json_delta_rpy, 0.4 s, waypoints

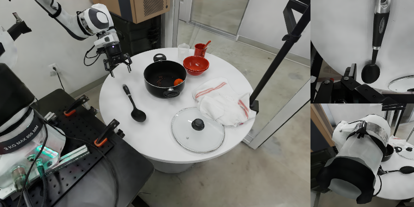R 459 137 121, -25 -51 -82, 90 -44 -1, 88. Camera 73 -434 650, 49 43 -76, 63 -78 -4

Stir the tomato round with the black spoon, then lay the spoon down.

{"arm": {"position": {"x": 1.4, "y": 1.6, "z": -0.3}, "rotation": {"roll": -0.1, "pitch": 0.0, "yaw": -0.1}}}
